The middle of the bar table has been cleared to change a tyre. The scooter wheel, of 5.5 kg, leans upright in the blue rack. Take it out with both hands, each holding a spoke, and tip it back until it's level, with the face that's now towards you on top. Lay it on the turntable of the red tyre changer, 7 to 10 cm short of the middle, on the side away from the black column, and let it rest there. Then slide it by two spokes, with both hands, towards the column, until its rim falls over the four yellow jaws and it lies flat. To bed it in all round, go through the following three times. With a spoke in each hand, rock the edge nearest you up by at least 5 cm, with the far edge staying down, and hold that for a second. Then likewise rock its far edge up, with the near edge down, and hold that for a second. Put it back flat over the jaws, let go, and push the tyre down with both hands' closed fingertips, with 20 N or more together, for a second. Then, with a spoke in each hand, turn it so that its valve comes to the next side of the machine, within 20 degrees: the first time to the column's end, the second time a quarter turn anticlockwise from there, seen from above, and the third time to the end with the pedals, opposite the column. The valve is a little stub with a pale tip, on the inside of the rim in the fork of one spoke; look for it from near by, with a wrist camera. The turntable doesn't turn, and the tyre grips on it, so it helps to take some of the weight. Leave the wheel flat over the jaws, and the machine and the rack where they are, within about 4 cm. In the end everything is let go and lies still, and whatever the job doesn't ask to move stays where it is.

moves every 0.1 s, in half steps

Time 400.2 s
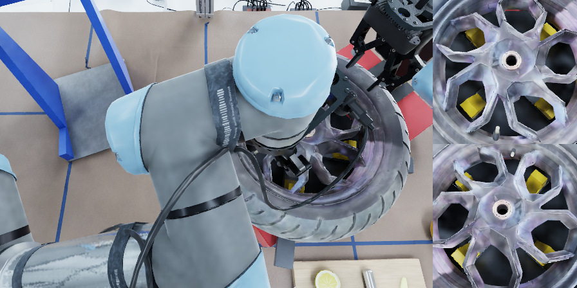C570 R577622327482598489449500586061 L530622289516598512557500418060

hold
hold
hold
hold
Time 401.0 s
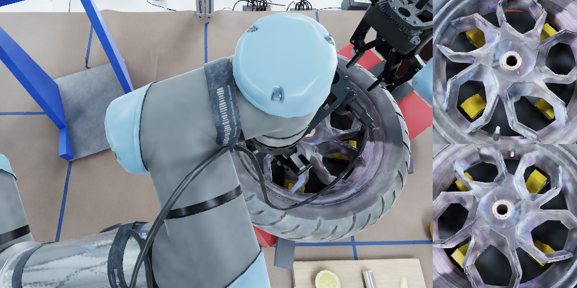C570 R577621327482598489449500586061 L530621289516598512557500418060

hold
hold
hold
hold
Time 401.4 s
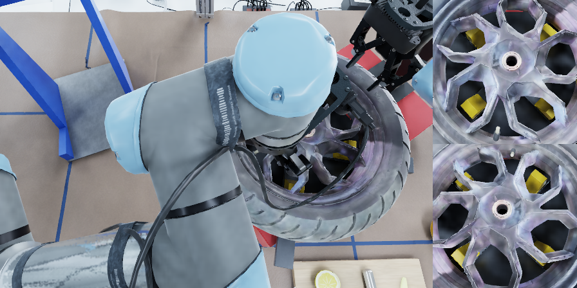C570 R577621327482598489449500586061 L530621289516598512557500418060

done
